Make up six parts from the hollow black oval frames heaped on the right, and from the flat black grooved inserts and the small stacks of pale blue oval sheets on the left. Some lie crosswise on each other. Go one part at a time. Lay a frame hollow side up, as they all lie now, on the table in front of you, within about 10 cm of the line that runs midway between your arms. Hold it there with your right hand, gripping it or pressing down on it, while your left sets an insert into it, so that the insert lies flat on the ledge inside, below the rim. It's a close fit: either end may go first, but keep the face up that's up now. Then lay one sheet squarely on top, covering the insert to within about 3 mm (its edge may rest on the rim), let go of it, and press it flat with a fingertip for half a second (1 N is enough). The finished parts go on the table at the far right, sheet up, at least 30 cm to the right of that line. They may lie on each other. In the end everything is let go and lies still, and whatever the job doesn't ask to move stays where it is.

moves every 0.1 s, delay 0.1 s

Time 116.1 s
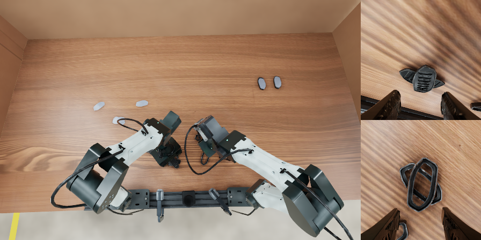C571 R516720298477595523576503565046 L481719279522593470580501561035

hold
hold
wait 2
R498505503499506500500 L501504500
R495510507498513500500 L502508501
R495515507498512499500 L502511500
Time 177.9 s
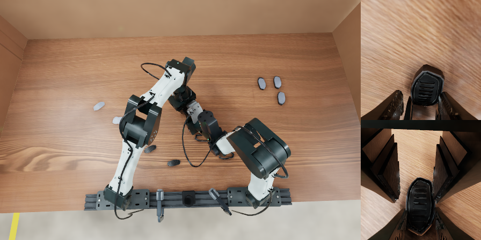C571 R498725333448554567579500561030 L494721335513596477583502556031

R499503498 L499498500
R499503498 L498502499
R500503498 L498503498
R499503498 L498503498
R499503497 L498503498
R499503498 L498503499
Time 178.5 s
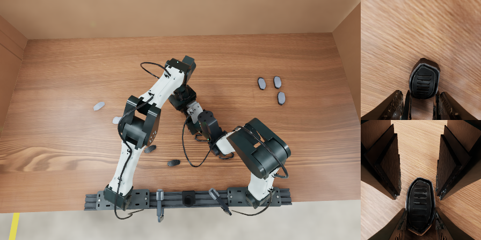C571 R498725333448554567579500561030 L494720336514597478583501556031

R499503498 L499502499
R500503498
R499503498
R499503498
R499503498
R499503498 L499493502502501499500
R499503498 L498485504504502498500
R499503498 L485483507505508498500
R499503498 L472482511506513498500
R499503498 L446486513504523499500
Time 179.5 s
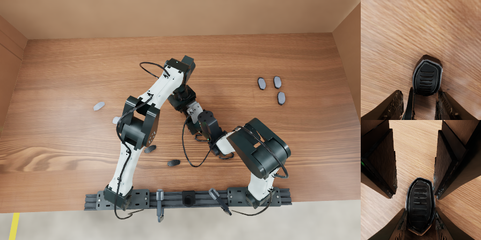C571 R498725333448554567579500561030 L493718336515597479584499554031

R499503498 L426491513502531500500
R499503498 L415494509500538502509
R499503498 L413494508501543502509
R499503498 L415496507501547502500
R499503498 L416497505500548502500
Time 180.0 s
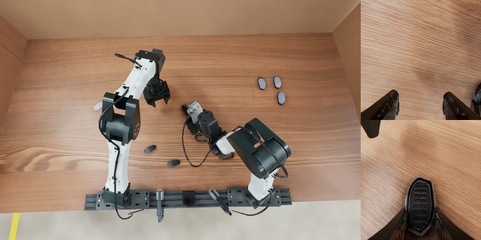C571 R498725333448554567579500561030 L464716341508596475597498524039

R499503498 L415497504498549502500
R499503498 L414498503497549502500
R499503498 L414500504497549502500
R499503498 L414501505497549502500
R500503498 L415504505497546502500
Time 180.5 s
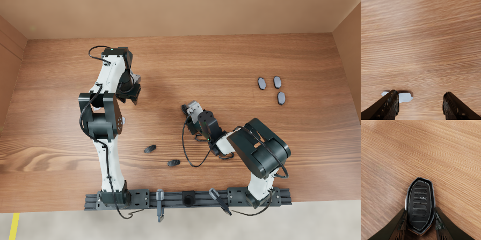C571 R498725333448554567579500561030 L431714344494596474596499473039

R499503498 L416506505497544502500
R499503498 L427510503497537503500
R499503497 L438514501497532503500
R499503498 L458518498496524502500
R499503498 L472519496495518501500
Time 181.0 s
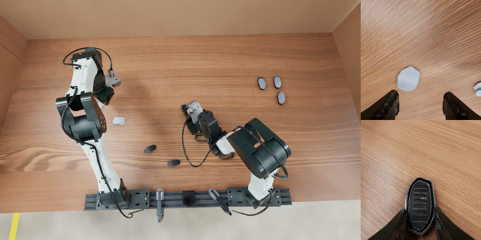C571 R498725333448554567579500561030 L403716348482597483577504437039

R499503498 L485515496495512500500
R499503498 L492512495495507500500
R499503498 L495512495495504500500
R499503498 L495512495496503500500
R499503498 L495512496496502500500
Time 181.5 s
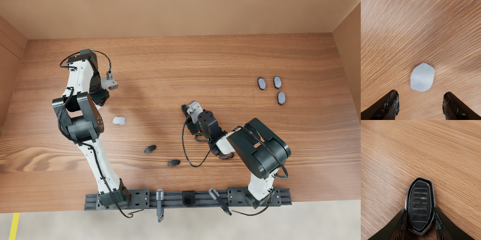C571 R498725333448554567579500561030 L399717348479597484570503429039

R499503498 L495511495496502500500
R499503498 L496509496496501500500
R499503498 L497506498
R499503498 L498502500
R500503498 L499499502
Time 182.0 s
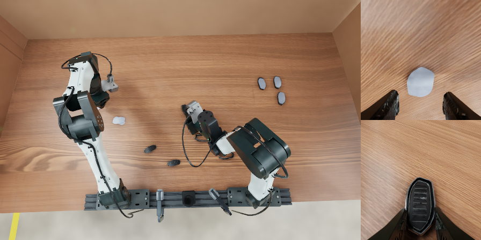C571 R498725333448554567579500561030 L398721347479596481569500427039

R499503498 L499496503
R499503498 L499496503
R499503498 L499496503
R499503498 L500497502
R499503498
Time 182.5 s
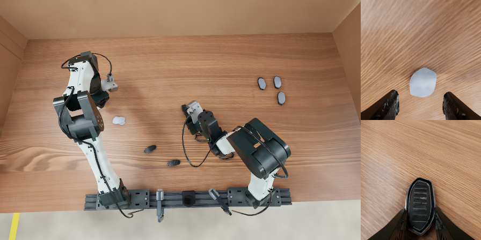C571 R498725333448554567579500561030 L398720348479596481569501427039

R499503498
R499503498
R499503498
R499503498 L500504499500501500510
R499503498 L499509499499501500510
R499503498 L500512497498501499505
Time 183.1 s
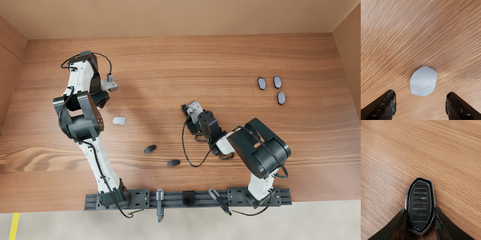C571 R498725333448554567579500561030 L398720348479596481569501427046

R499503498 L500514497497501499500
R499503498 L500514497
R499503498 L499511498
R499503498 L499507500
R499503498 L499506499
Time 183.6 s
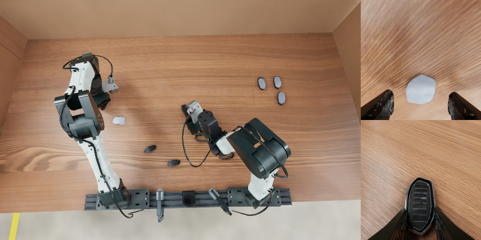C571 R498725333448554567579500561030 L398723347480596479568499427048

R499503498 L500506499
R499503498 L500505499
R499503498 L499506499
R499503498 L500505498
R499503498 L500504497
R499503498 L501503497
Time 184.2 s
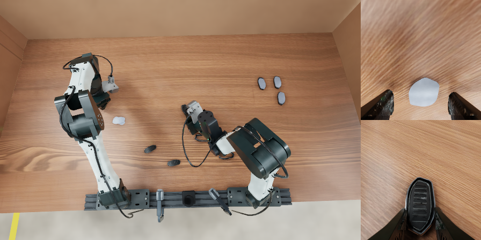C571 R498725333448554567579500561030 L397724348479596480568499427048

R500503498 L501503497
R499503498 L501502498
R499503498
R499503497
R499503498 L500500499499500500472
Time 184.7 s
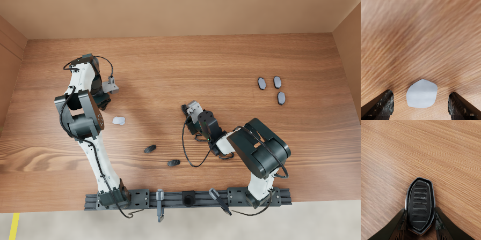C571 R498725333448554567579500561030 L397725347479596479568499427048

R499503498 L500500499499500500472
R499503498 L501501499499500500487
R499503498
R499503498
R500503498
R499503498 L501500500500500500506
R499503498
R499503497
R499503498
R499503498
R499503498
R499503498
R500503498
R499503498 L501488501503497500500
R499503498 L502475502507495501500
R499503498 L514469501507486500500
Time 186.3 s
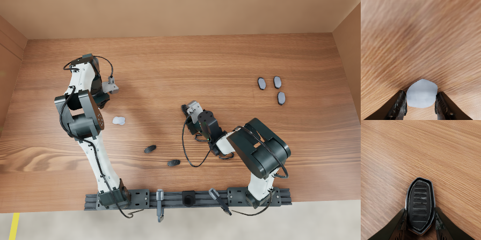C571 R498725333448554567579500561030 L397725347479596479568499427025

R499503498 L526463502508477500500
R499503498 L548462505508467499500
R499503498 L568462512509460498500
R499503498 L580464515510455498500
R499503498 L583469514511451498500
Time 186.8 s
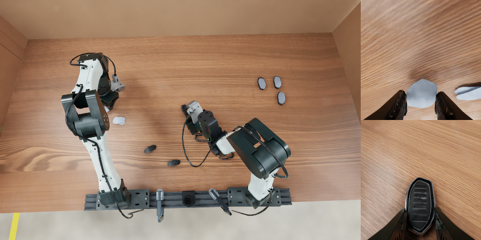C571 R498725333448554567579500561030 L412720342487594470586496450025

R499503498 L582473510509449497500
R499503498 L582472508508447497500
R499503498 L582471507508447497500
R499503498 L583470507508447497500
R500503498 L583472505507447496500
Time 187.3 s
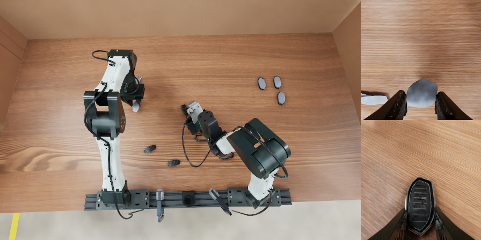C571 R498725333448554567579500561030 L443718342504595470600497503025

R499503498 L582477502505447496500
R499503497 L580482500504452495500
R499503498 L579484499504458495500
R500503498 L570484501503471495500
R499503498 L560482503503482496500
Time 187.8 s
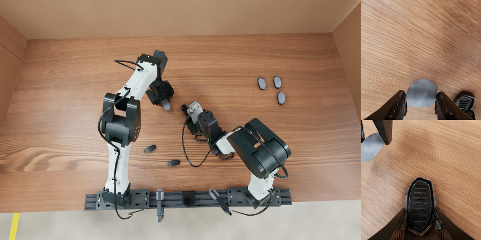C571 R498725333448554567579500561030 L475718341517597482586494551025

R499503497 L545486501501492497500
R499503498 L535494499500497498500
R499503498 L523502495497499500500
R499503498 L516503494496500501500
R500503498 L512496500
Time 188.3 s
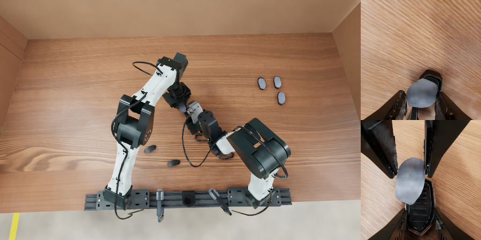C571 R498725333448554567579500561030 L490719338518596480582496557025

R499503498 L510491504
R499503497 L508491503502499498500
R499503498 L506491503
R499503498 L506496503501499499500
R499503498 L506501503500499499500
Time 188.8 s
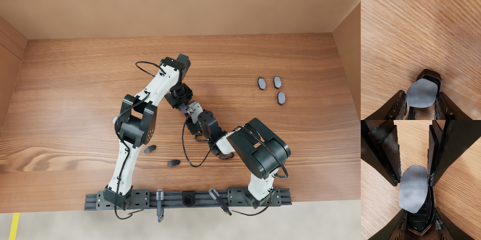C571 R498725333448554567579500561030 L491720338517596479582498557025

R499503498 L505501502
R499503498 L504500501
R499503498 L504497502
R500503498 L504496502
R499503498 L504496502
R499503498 L504496502
R499503498 L503496502
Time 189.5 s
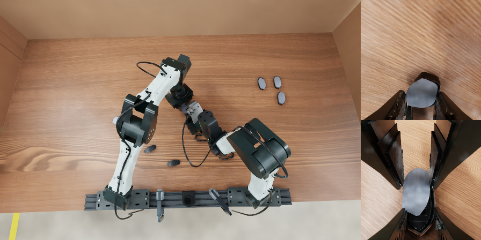C571 R498725333448554567579500561030 L492721338517596479582498557025

R499503498 L502497502
R499503498 L501497501
R499503498 L501498501
R499503498
R499503498
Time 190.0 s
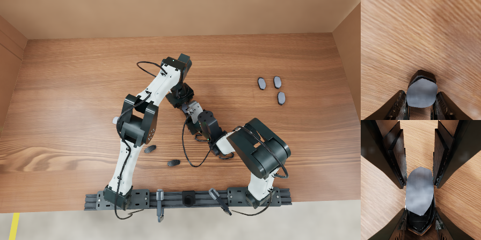C571 R498725333448554567579500561030 L493720339518596479582497557025

R500503498
R499503498
R499503498 L502501497498499501500
R499503497 L504502494497499502500
R499503498 L505504493497499502500
R499503498 L505506493
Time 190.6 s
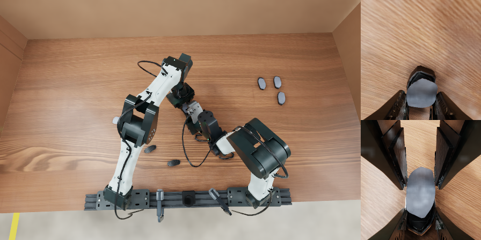C571 R498725333448554567579500561030 L494720338517596478582498558025

R500503498 L502506496
R499503498 L500507497
R499503497 L499506498
R499503497 L498506497
R499503498 L498506497
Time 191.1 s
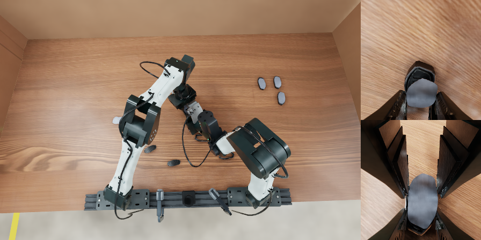C571 R498725333448554567579500561030 L495720337517596477581499558025

R499503498 L498506497
R499503498 L498506497
R499503498 L498506497
R499503498 L498506497
R500503498 L498505498
R499503498 L499503499
R499503497
R499503497
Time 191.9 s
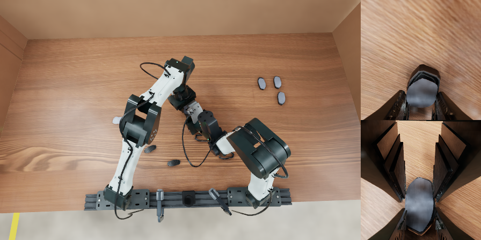C571 R498725333448554567579500561030 L494722336516596476581501558025

R499503498
R500503498
R499503498 L500500500500501500514
R499503498 L500500500500501500505
R499503497
R499503498
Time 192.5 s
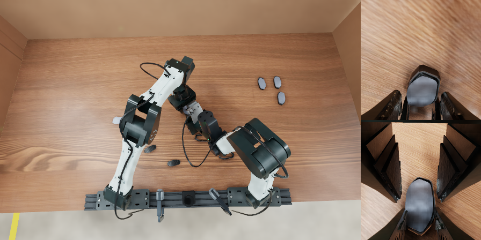C571 R498725333448554567579500561030 L494722336516596476581501558032

R499503498
R499503498
R499503498
R499503498 L500493501
R499503498 L500488502502500499500
R499503498 L502486506504500498500
R499503498 L503484510505500497500
R499503498 L507484511506501497500
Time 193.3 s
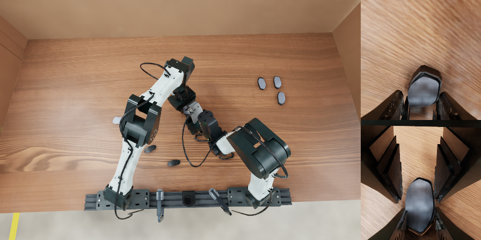C571 R498725333448554567579500561030 L494722336516596475581501558030

R499503498 L512485513507502497500
R499503498 L513488512506502497500
R499503498 L512493508504503498500
R500503498 L508500504
R500503498 L505504503501501500500
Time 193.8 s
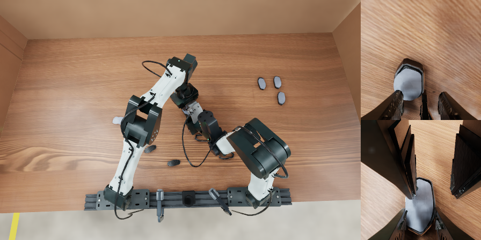C571 R498725333448554567579500561030 L497720338518596479582497557030

R499503498 L503504503
R499503497 L502504504500500500500
R499503497 L502503505
R499503498 L502504504
R499503498 L501503503
